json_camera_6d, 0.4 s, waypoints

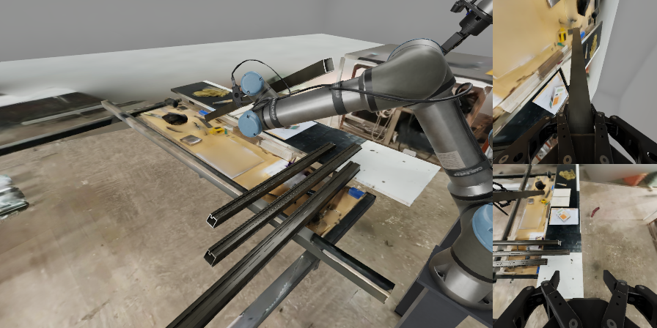R 730 -407 947, -34 52 78, 73 -39 57, 88. L 57 -304 1095, 11 -15 98, -24 -96 -12, 45. Camera 711, 0 -82 -57
{"right": {"position": [0.730, -0.407, 0.947], "rotation": [-0.600, -0.760, 0.251, 0.726, -0.385, 0.569], "gripper": 0.088}, "left": {"position": [0.057, -0.304, 1.095], "rotation": [-0.965, 0.222, 0.142, -0.239, -0.964, -0.116], "gripper": 0.045}}

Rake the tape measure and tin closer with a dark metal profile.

{"right": {"position": [0.730, -0.407, 0.947], "rotation": [-0.600, -0.760, 0.251, 0.726, -0.385, 0.569], "gripper": 0.088}, "left": {"position": [0.057, -0.306, 1.093], "rotation": [-0.963, 0.183, 0.197, -0.191, -0.981, -0.024], "gripper": 0.004}}
